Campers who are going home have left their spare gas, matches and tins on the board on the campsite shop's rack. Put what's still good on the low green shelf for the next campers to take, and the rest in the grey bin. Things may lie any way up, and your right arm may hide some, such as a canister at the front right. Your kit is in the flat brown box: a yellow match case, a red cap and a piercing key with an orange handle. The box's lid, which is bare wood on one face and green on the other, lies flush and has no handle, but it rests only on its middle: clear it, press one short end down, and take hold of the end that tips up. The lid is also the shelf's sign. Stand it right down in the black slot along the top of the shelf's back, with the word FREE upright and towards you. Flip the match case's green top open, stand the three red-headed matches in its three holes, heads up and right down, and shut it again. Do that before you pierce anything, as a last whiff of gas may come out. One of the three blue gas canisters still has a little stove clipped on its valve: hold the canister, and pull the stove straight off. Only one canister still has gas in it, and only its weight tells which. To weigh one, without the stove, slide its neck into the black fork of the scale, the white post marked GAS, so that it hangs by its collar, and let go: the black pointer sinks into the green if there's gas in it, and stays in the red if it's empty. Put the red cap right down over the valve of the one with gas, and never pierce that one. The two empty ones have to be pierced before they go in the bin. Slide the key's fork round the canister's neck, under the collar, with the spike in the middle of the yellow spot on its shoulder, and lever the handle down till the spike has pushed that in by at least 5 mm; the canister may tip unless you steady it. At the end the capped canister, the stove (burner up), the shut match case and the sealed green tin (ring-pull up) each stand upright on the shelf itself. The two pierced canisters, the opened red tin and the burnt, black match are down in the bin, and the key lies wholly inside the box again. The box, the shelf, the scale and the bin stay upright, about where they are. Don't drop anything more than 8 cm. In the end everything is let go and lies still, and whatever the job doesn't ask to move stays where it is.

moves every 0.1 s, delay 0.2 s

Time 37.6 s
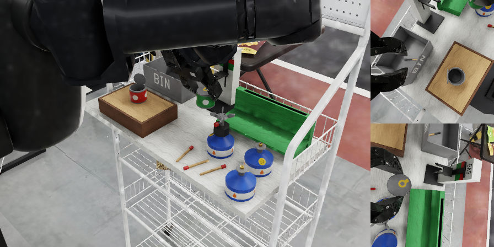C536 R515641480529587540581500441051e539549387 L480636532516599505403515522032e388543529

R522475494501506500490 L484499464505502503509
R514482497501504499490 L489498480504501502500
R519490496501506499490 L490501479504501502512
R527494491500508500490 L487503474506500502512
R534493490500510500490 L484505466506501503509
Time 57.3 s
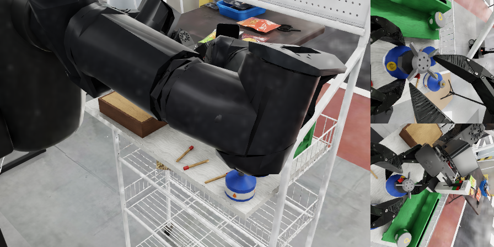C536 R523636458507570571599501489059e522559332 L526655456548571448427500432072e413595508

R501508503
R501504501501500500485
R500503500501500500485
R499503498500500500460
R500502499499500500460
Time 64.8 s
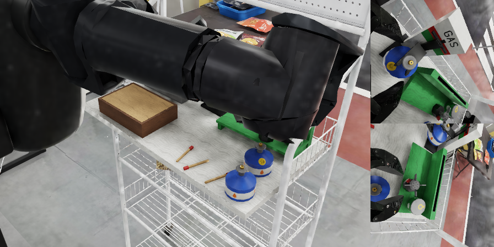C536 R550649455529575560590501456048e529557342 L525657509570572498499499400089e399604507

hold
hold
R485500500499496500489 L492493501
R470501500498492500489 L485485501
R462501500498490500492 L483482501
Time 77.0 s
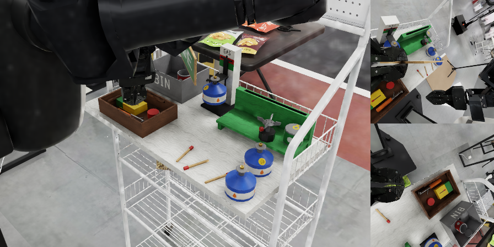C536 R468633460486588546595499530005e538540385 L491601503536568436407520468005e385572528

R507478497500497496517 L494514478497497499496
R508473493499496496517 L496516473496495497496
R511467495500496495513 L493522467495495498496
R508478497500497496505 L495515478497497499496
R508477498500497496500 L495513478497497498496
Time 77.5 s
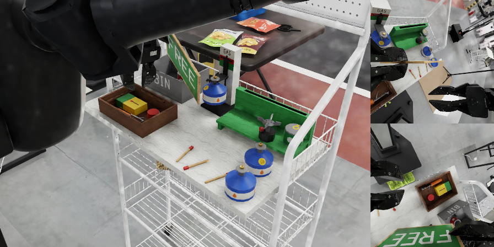C536 R472620456489589543592493538023e536529378 L490609490545562436412522459005e375578526

R510470493499496495500 L497516475496495497496
R513465496500496494500 L493520469495496499496
R516468504500495494500 L494516475497496499496
R518472510499495494500 L495512482498497499496e491513493
R513480510500497496500 L496508489e495510494
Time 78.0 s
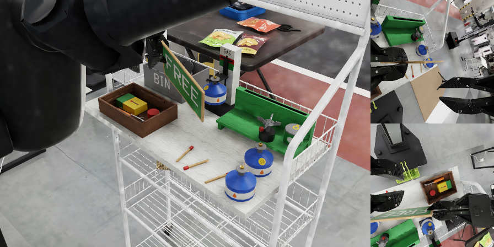C536 R478606453493591540588487545026e532520373 L489616478553556437416523450005e368584523

R510490513500498497500 L499504495
R510496514499497497500 L500500498
R508497514499498498500
R507498511500499498500
R506498509
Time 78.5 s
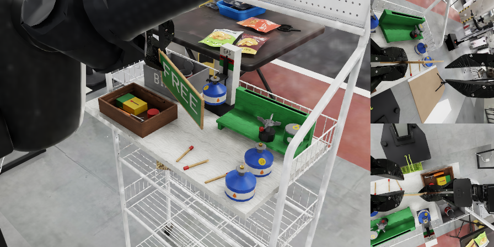C536 R484599459498592539584481550026e529516376 L488619474555555437417523449005e366587522

R503499505499499499500
R502500505
R502500506
R503500506500499499500
R503500506
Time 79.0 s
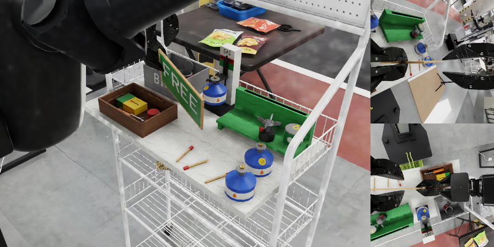C536 R486598463499592538583479551026e529515380 L488619474555555437417523448005e366587522

R502500505
R501500502
hold
hold
hold
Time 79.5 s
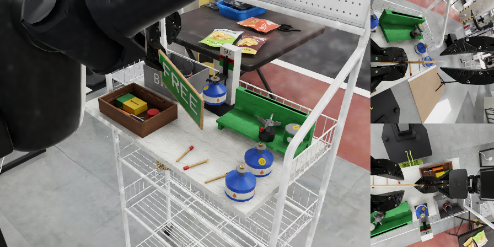C536 R488598465500592539583479552026e529515382 L488619474555555437417523448005e366587522

R499509503499499500500
R499516506
R498517506
R500511504
R500509503
R500508504
R499508503
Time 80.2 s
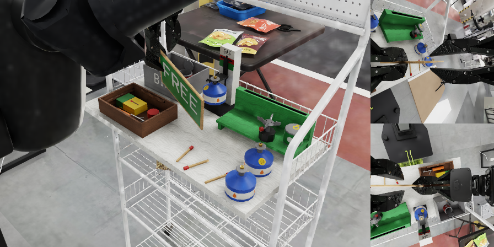C536 R487604468499593538582479553026e530517386 L488619474555555437417523448005e366587522

R500507503
R500507503500499500500
R500506502
R499505501
R499503501500500501484
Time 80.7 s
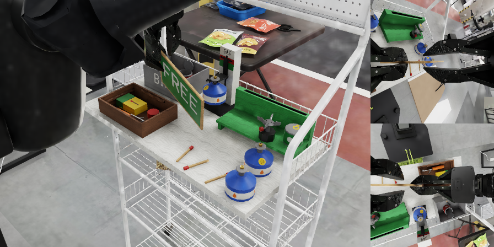C536 R487608469499593538582479554026e530518388 L488619474555555437417523448005e366587522

R499502501500500500484
R500501501500500500479
R500501500500500500486
R500500500500500500494
hold
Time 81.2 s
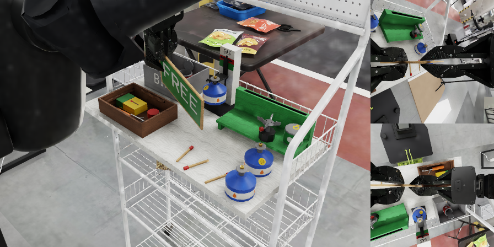C536 R487609470499593538582479554006e531519389 L488619474555555437417523448005e366587522

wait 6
L500500500499500500514
L500500500499500500510
L501500501500500500507
hold
hold
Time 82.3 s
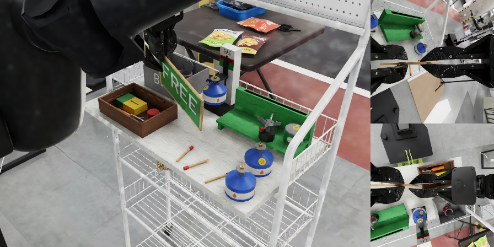C536 R487609470499593537582479554005e531519389 L488619474555554436417523448013e365587522

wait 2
L494494507
L488488514
L487485518
L487485516
R514501505497499500497 L491490511
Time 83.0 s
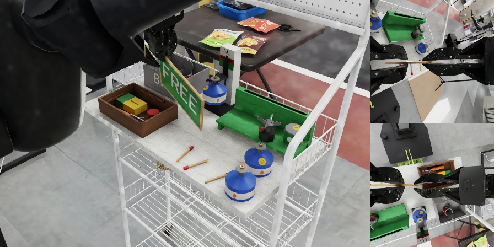C536 R487609470499593538582479554005e531519389 L485616477554555436417522448013e363585522

R528502511495497500497 L495494507
R534502514494497499497 L496496504
R519501508496499500497 L498497503
R519501509497499500496 L499498501
R527503511495497500497
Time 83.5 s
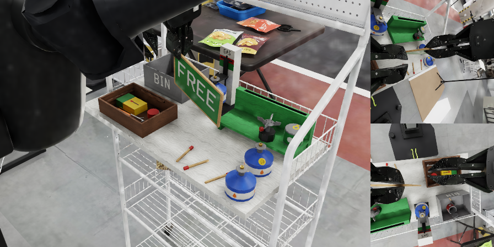C536 R497610474499595532579482558005e531521391 L481612482555555436417523448013e359582522

R533503513494497500496
R519502507496499500497
R520503506496499499497e497495507
R527504509494497500497e495494510
R535502513494497499497
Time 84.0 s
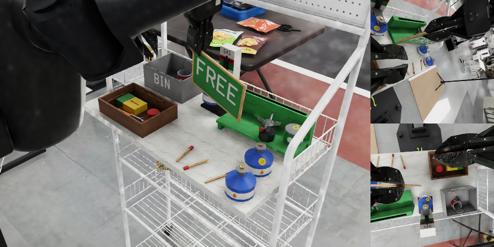C536 R509610479498597524576486563005e532523395 L481612482555555437417523448013e358582522

R522501508497499499496
R521501508497499499496
R528502511495497500497
R535502513494497499496
R523502508496499499496
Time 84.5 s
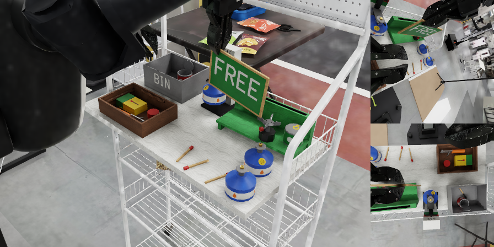C536 R522611484498599516572491569005e529521400 L481612482555555437417523448013e358581522

R522502508496499500496
R527503510495497500497
R531504511496498499497
R522504507496499499497
R517506505497499500496
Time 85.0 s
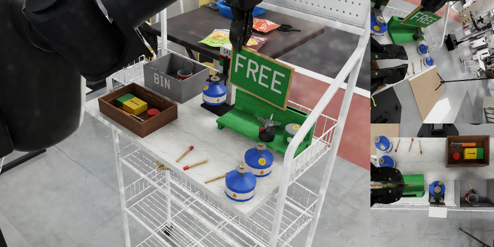C536 R536612490499600507568496574005e527521408 L481612482555555437417523448013e358581522

R514508505498499500496
R513509504498500500496
R508507503
R507506503498500500497
R507505502
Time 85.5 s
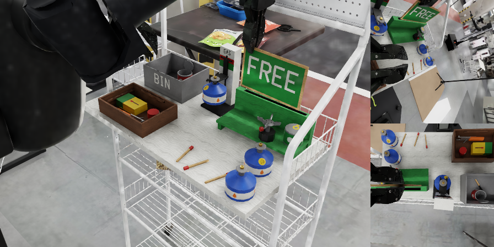C536 R544615493499600503566499575005e526525414 L481612482555555437417523448013e358581522

R506505502
R507505501499499500496
R506505502
R503504501
R501502500
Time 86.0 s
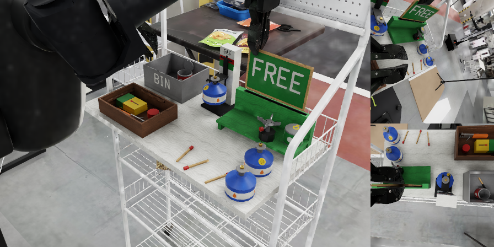C536 R547617494499600501565500576005e525527416 L481612482555555437417523448013e358581522

hold
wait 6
R500503500499501499497
R500506500
R499508500499500499496
R500506499
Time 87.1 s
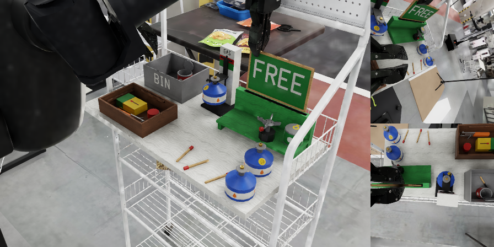C536 R548618494500600500565500576005e525528418 L481612482555555437417523448013e358581522

R500506500
R501507500
R500508500
R500507500
R500507500
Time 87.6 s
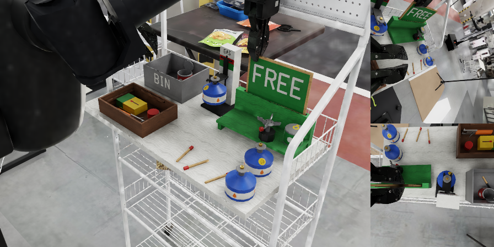C536 R548622494501600499565500576005e525529419 L481612482555555437417523448013e358581522

R500507500
R500507500
R500507500
R500504500
R500500500
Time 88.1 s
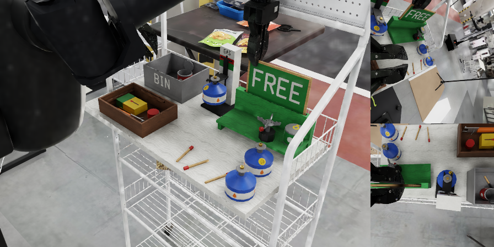C536 R548625494501600499565500576005e525531419 L481612482555555437417523448013e358581522

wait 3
R500500500500500500521 L491495489
R500500500500500500521 L481491479
R500500500500500500517 L477491476
R500489500500500500507 L476492476
R500478500 L476491475
R500471502501500500500 L476492475
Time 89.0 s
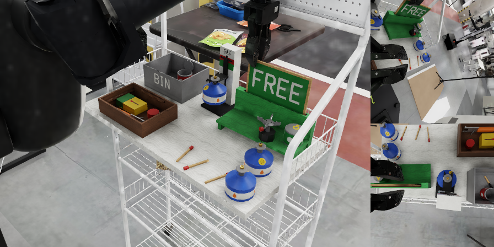C536 R548624494501600499566501576023e525530419 L474608474555554437417523448013e352578521

R494475502502500502508 L476492476
R488479502503500503508 L476492476
R489485501502500502506 L482494482
R480497503502500502513 L488497488
R470508503502501502511 L491498491
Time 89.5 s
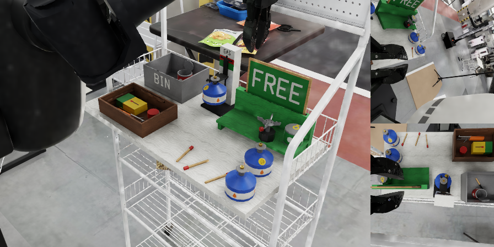C536 R545613495498600501566500575030e525525416 L462603462555554436417523449013e342570519

R472509502502500502508 L493499493
R472511502501499502524 L497500497
R470515502501500502522
R466518502501500502516
R478511501500500501507
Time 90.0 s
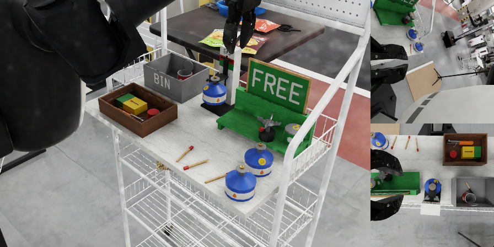C536 R532617496495600505567500575051e524525416 L459602458555554436417523449013e339567518

R477511501500499502500
R472514503502500502500
R466518501
R477511500
R477511501500499502500
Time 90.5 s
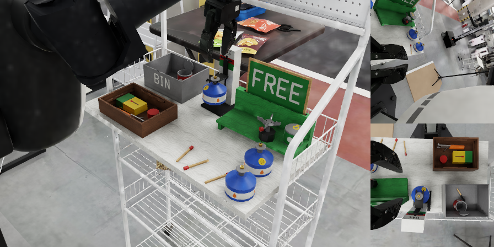C536 R519624497493600507567500574062e524528418 L459602458555555437417523449013e339567518

R473514503502500502500
R465518502
R477511501
R478510501501500502500
R474514503
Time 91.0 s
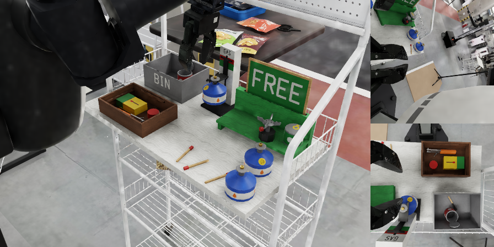C536 R505631498491599508567500574062e523532422 L459602458555555437417523448013e339567518

R466518501501500502500
R477511501
R479510501500500502500
R473513503
R466517502501500502500e496523511
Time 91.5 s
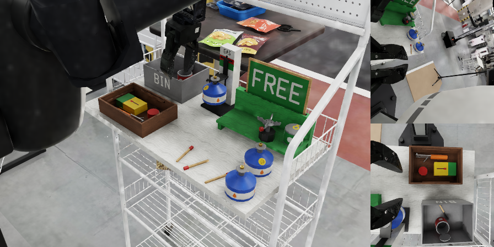C536 R493638500489599511567500574062e522538426 L459602458555555437417523448013e339567518

R479510502e499518505
R477511500501500502500
R472514503502500502500
R467517501
R479511501
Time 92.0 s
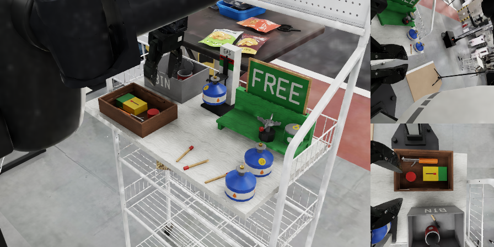C536 R480644501487598514568499573062e520546431 L459602458555555437417523448013e339567518

R485511503501500502500
R488513504
R486513501501500502500
R488510502e499515501
R491508501501501502500e500514500
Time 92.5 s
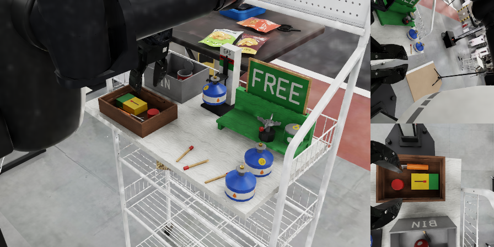C536 R470651502484598515568500574062e517553434 L459602458555555437417523448013e339567518

R492506501
R495505501
R496505502501500501500
R497506502
R498507501
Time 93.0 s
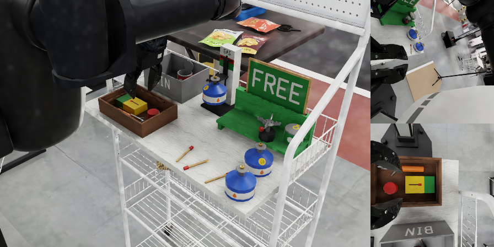C536 R466655503482597516568500573062e516558435 L459602458555555437417523448013e339567518

R498506501501500501500
R498503501e502508497
Re501506498
hold
hold
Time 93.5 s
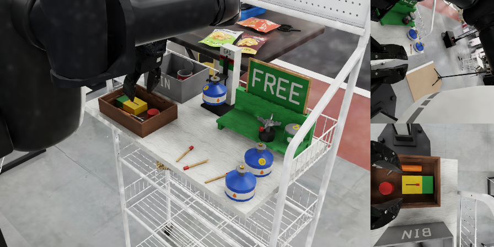C536 R465658503481597517568500573062e516560435 L459602458555555437417523448013e339567518

hold
R498512501
R495524503
R494527501
R496521502
R499512503
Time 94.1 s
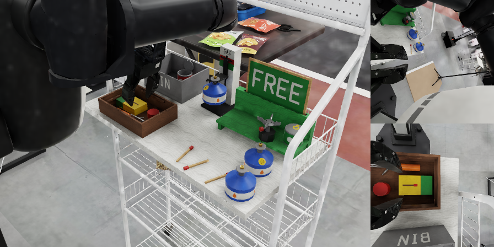C536 R464663504481597518568500573062e515564435 L459602458555555437417523448013e339567518

R499507501
R499503501500501500494
R500503501500501500494
R501502501500500500460e500507498
R501501501500500500460e500506498
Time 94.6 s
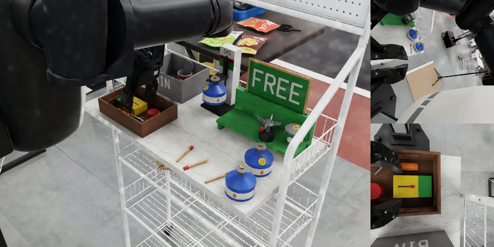C536 R463668504480597517568501573060e514567436 L459602458555555437417523448013e339567518

R500501499500501500460
R500501500500500500460
R500501500500500500460
R501486499
R501472499
